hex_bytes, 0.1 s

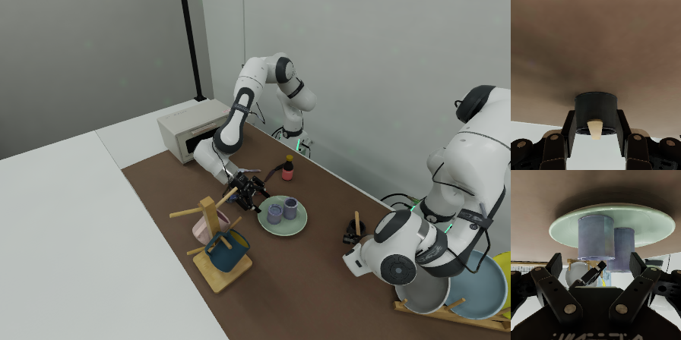R 39 713 596, 75 56 -36, 44 0 90, 84. L 378 741 462, 19 71 68, -96 0 26, 41. Camera 787, 0 66 75, 100 0 0

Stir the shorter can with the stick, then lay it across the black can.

8008008008008008000B280080080080080080090A
